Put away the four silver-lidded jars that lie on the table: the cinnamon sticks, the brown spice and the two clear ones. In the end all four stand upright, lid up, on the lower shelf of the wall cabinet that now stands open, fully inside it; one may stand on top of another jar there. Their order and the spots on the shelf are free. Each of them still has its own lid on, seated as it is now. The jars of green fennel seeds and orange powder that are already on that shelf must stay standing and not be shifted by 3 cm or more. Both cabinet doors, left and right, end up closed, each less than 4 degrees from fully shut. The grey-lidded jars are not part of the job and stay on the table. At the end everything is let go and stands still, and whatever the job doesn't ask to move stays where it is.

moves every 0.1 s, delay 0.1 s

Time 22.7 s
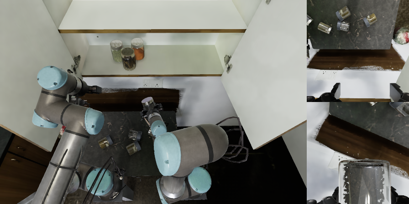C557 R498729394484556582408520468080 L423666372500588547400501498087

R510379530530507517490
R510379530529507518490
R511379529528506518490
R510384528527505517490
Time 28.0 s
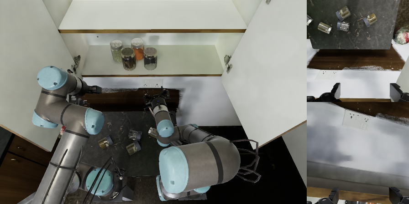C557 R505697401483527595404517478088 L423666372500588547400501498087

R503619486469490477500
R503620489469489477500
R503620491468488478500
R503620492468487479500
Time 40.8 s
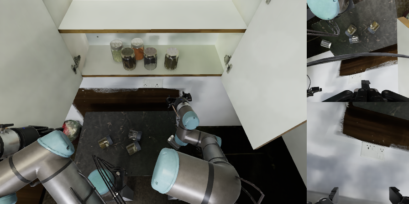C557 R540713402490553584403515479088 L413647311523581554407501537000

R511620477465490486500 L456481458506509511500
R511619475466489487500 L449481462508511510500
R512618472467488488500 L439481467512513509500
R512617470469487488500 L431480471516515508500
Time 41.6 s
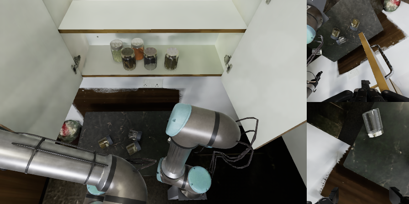C557 R545771390494591542414517452088 L386638297525571566419478554000

R514613461474485493500 L438473551545523504500
R514613460474485493500 L456475557544521504500
R514607461476485494500 L479481549536517504500
R513602462478486494500 L496485540528514503500
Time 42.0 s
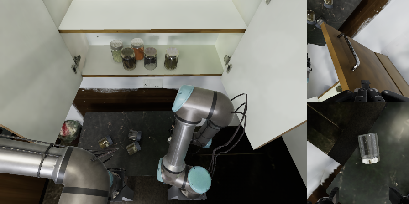C557 R549798381497598520421510439088 L370631308539545581432455558000

R511586467482488496500 L502490526518509503500
R509571472486490497500 L504494516511505502500
R506548481490493498500 L503497509506503501500
R504530488494495499500 L501498504503501500500
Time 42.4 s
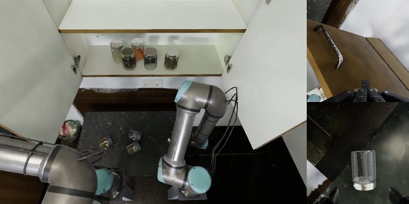C557 R551820373499600504429502430088 L370628315545531584438443554000

R503516494497498499500 L500500502
R502508497
R501503499
hold
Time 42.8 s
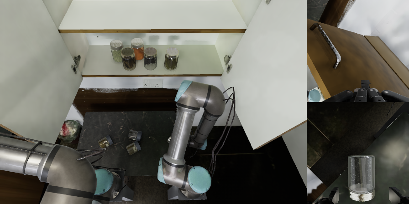C557 R552825371500600500431500428088 L370628316546529584438442553000

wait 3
R500511500
R500523499
R500542499
R499557499
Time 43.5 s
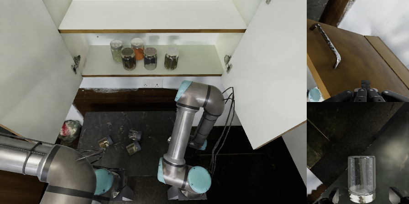C557 R552828371500600500431500428088 L370628316546529584438442553000

R499562499
R499563499
R499555499
R499548499
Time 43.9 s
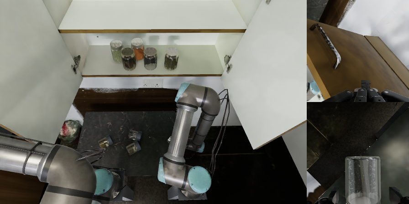C557 R552842371500600500431500428088 L370628316546529584438442553000

R500539499
R500532499
R500522499
R500514500
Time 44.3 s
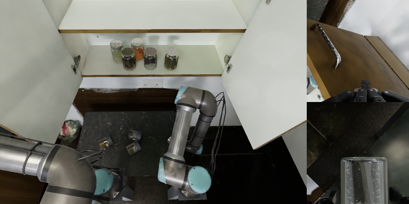C557 R552852371500600500431500428088 L370628316546529584438442553000

R500508500
R500504500
hold
hold
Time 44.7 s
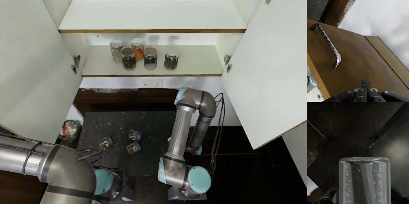C557 R552854371500600500431500428088 L370628316546529584438442553000

hold
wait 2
R500499500500499500460 L512499500502502501500
R500499500500499500460 L524499500503504501500
R500488500500499500460 L538498500504506501500
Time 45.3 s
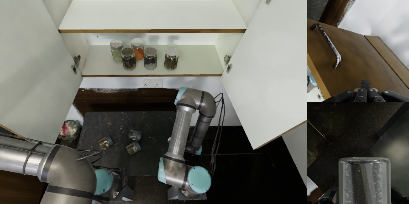C557 R552855371500600500431500428088 L371628316546529584439442553000

R500477500 L549499501505507501500
R500455500500500500460 L564499502504509503500
R500437500500500500460 L577499503503511504500
R501417505502504500460 L591500506501516506500
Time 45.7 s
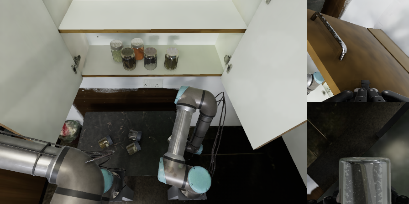C557 R552850371500600500431500427080 L382627316550526583442439554000

R501402509505507499490 L600501509499520508500
R502392515509511499490 L606502513497525510500
R503387520512514499490 L609503516496528512500
R503385523516516499490 L610503521496532512500
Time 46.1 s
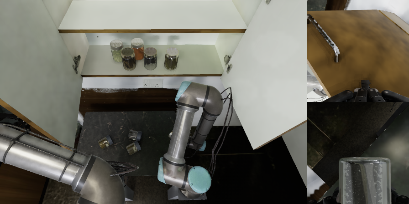C557 R553828373501600504428503431080 L405627319560530574456436562000

R504384526518518499490 L609502525497535512500
R504384528521519499490 L603501530499535510500
R505384529523520500490 L598500533501535508500
R505384529525520501490 L590499535503533506500
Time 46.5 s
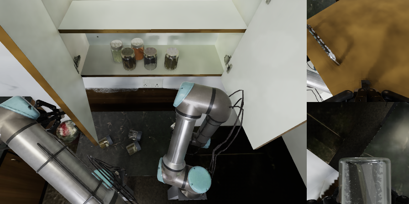C557 R554800380504598518419514443080 L430628325575539554482435573000

R506383529526520502490 L584498537504530504500
R506383528528519503490 L578498540506526503500
R506382527529519504490 L574498542507523503500
R506382526531518505490 L571499547509518503500
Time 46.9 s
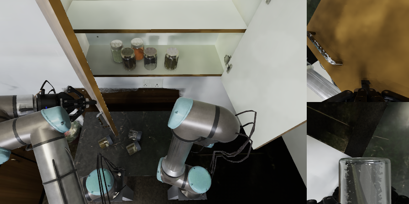C557 R555771388507592538411523461080 L450628335584542534504432573000

R506381524533517506490 L569499551510514503500
R506381523535516507490 L569500561512509503500
R507380521537515508490 L569500569514504503500
R507379520539513509490 L568500579516498502500
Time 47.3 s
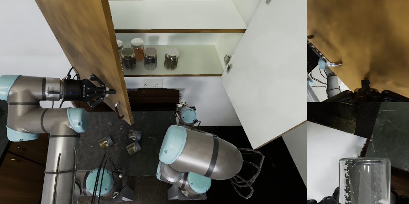C557 R557743394511579560405527482080 L467628347587542527516427566000

R507378519540512509490 L566499587517494501500
R507378518541509510490 L560499594517489500500
R507378518542507511490 L555499598516486500500
R508378521543504512490 L547499600515483500500
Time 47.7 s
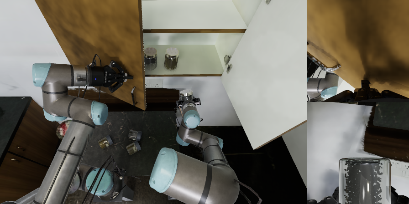C557 R559714400513556582403522500080 L482628367584540536515418556000

R508378524543502513490 L540499601513482499500
R508384525540499513490 L532498591511483499500
R508389526537497512490 L525498582509484499500
R507407523531496510490 L518499566507486499500
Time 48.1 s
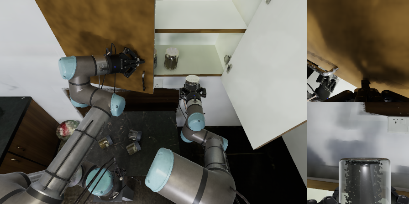C557 R561685406511525596401510509080 L492628391578535551508412548000

R506423519526495508490 L513500554506488499500
R504448513517496506490 L509500542504491499500
R503468508511497504490 L507500533503493500500
R501483504506498502490 L505500522502496500500
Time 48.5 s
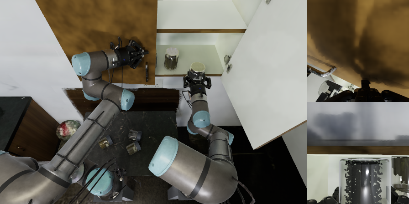C557 R563665411507504600400501507080 L495628405573532561502410544000

R501491502503499501490 L503500513
R500496501 L502500507
R500498500 L502500504
L501500502
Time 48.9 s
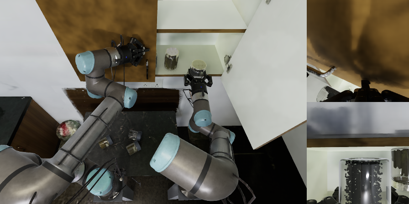C557 R563662411505500600400500505080 L496628409571531563501409542000

hold
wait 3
R501500511 L497500487
R502500523 L493500474
R502502543 L477500456500500500540
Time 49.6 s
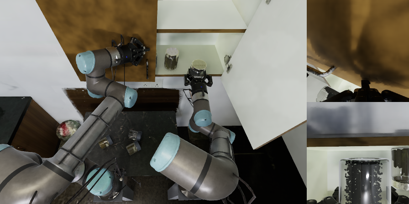C557 R563662412505500600400500505080 L496628409571531564501409542000

R502503560 L461500443499500500540
R502505569 L445497439499500500540
R502506574 L433495438500500500540
R502508567 L436494447500500500540
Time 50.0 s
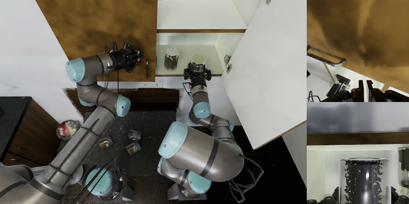C557 R564663424505500600400500505080 L488627397571531563501409542016

R502509559 L442494455500500500540
R501510546 L459496469500500500540
R501511536 L474498480500500500540
R500512525 L486500489500500500540
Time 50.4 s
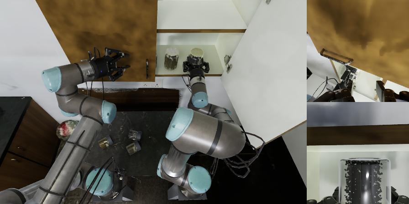C557 R565664439505500600400500505080 L474625386571531564501409542051

R500513517 L493500494500500500530
R499511510 L496501497500500500516
R499508506 L498501498500500500508
R499505503500500500514 L499501499
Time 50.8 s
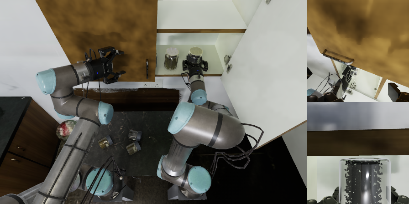C557 R565667444505500600400500505080 L472625384571530564501409542084

R499502501500500500508
R499501501500500500508
R499500500500500500508
R499500500500500500507
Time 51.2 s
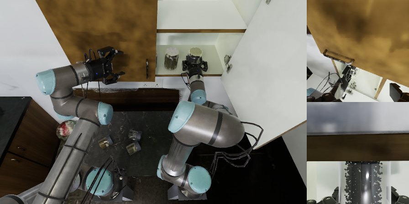C557 R565668444506500600400500506084 L471625384571530564501409542087

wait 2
R500499488
R499499475
R498497451
R497496431
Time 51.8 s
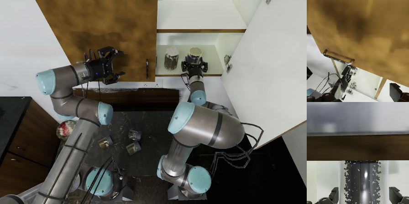C557 R564668442505500600400500505088 L471625384571530564501409542087

R497498411499500500500
R496501397498501500500
R501505401492502502500
R505509409485503503500
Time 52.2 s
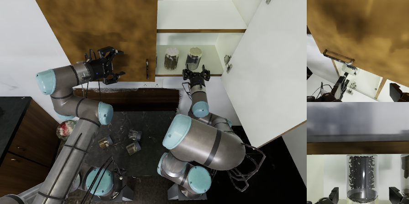C557 R564667422506501600400500506088 L472625384571530564501409542087

R509512425481504504460
R512513437478504505460
R513514447477505506460
R515514453477505507490
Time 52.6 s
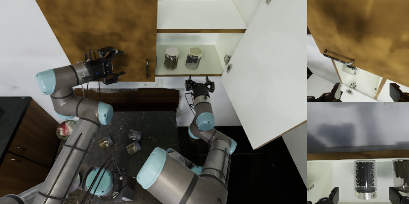C557 R566668403508515599400498509080 L472625384571530564501409542087

R515513456476505507460
R516513458476504507460
R516511457476504508460
R516510456477504508460
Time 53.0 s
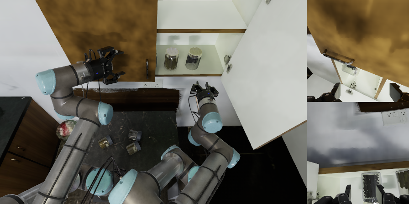C557 R570672393511535593401495514040 L472625384571530564501409542087

R516510454477504509467
R516510452476505509482
R516509448476505510492
R516509445475505510493
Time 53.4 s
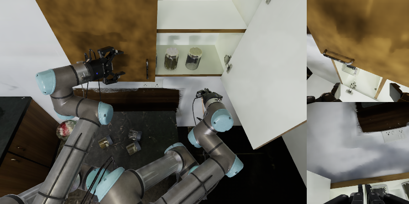C557 R575674382511554584402491519004 L472625384571530564501409542087

R517509439475505511500
R517509434474505512500
R519509424473505514500
R520508415472505516500
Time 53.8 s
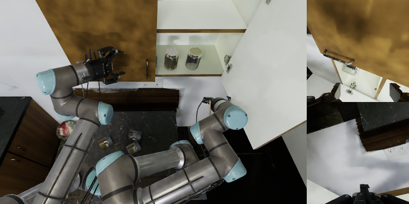C557 R580677368509571570404488525000 L472625384571530564501409542087

R522506404472504518500
R523505396472504520500
R525501391476503520500
R527499389480502520500
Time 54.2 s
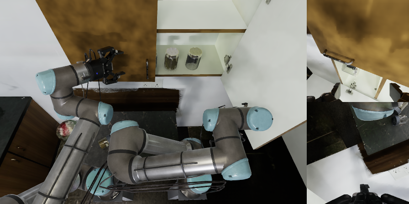C557 R587679345502587549407483533000 L472625384571530564501409542087

R533496390486500520500
R540495392492499519500
R554495401499496518500
R567495410505494518500
